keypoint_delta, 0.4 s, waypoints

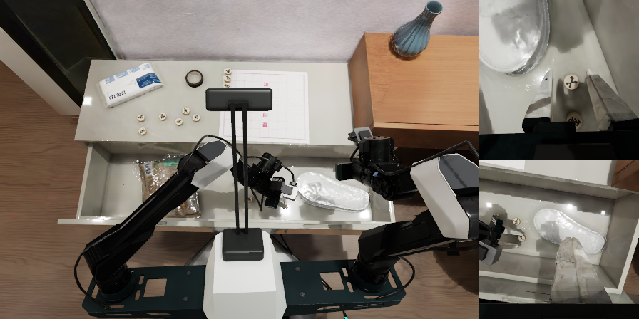R 307 859 273, -6 88 47, 99 0 12, 0. L 153 1086 213, 65 73 -22, -33 0 -94, 40. Camera 1230, -1 95 32, 100 1 0

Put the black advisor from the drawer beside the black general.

R500500500500500501500500501 L498553494495499494501499502
